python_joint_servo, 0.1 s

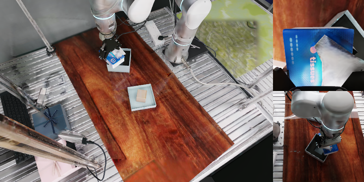R joints -10 -11 8 135 -2 55 75, 429 -120 110, -1 0 -100, -96 -27 1, 85. Camera 610 508 893, -23 -39 -89, -88 47 3
arm.servo_j([-0.168, -0.198, 0.135, 2.349, -0.038, 0.967, 1.303])
arm.gripper.move(0.085)

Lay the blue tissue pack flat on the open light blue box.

arm.servo_j([-0.165, -0.185, 0.132, 2.368, -0.036, 0.974, 1.313])
